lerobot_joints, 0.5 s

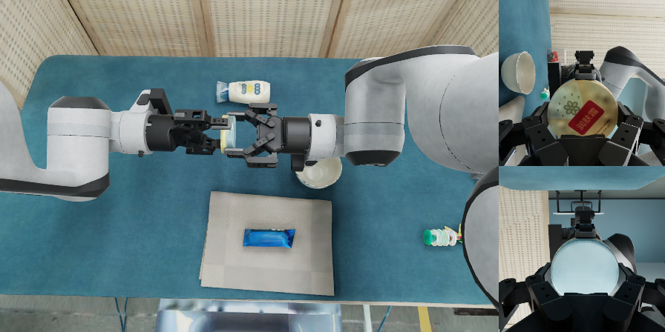R joints 1 23 5 -131 93 94 -18, 480 45 217, -1 100 0, -100 -1 0, 73. L joints 25 24 -18 -131 -80 93 18, 479 51 213, 1 -100 0, 1 0 100, 73. Camera 153 -6 775, 42 1 -91, 4 -100 0
{"right_j1.pos": 0.7, "right_j2.pos": 22.7, "right_j3.pos": 4.8, "right_j4.pos": -130.6, "right_j5.pos": 93.1, "right_j6.pos": 93.9, "right_j7.pos": -18.3, "right_grip.pos": 86, "left_j1.pos": 24.6, "left_j2.pos": 23.6, "left_j3.pos": -17.9, "left_j4.pos": -131.4, "left_j5.pos": -80.4, "left_j6.pos": 92.9, "left_j7.pos": 18.0, "left_grip.pos": 86}

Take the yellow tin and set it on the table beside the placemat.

{"right_j1.pos": 0.1, "right_j2.pos": 22.5, "right_j3.pos": 3.8, "right_j4.pos": -130.8, "right_j5.pos": 91.8, "right_j6.pos": 93.0, "right_j7.pos": -18.2, "right_grip.pos": 39, "left_j1.pos": 24.6, "left_j2.pos": 23.6, "left_j3.pos": -18.0, "left_j4.pos": -131.3, "left_j5.pos": -80.0, "left_j6.pos": 92.7, "left_j7.pos": 18.0, "left_grip.pos": 100}
